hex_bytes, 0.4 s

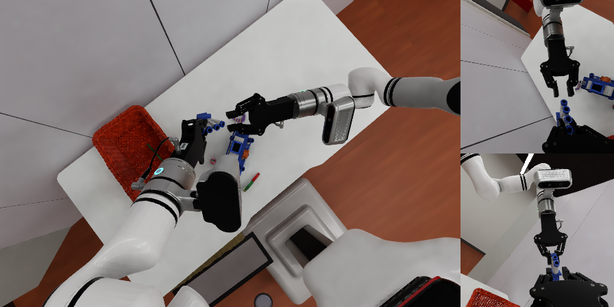R 5 462 111, -94 -20 -27, -8 -65 75, 23. L -55 442 93, 18 73 65, 7 65 -75, 12. Camera 825, 0 100 9, 100 0 0

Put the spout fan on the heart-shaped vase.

8067FC7DB8008008009E4800800800800800800FFF
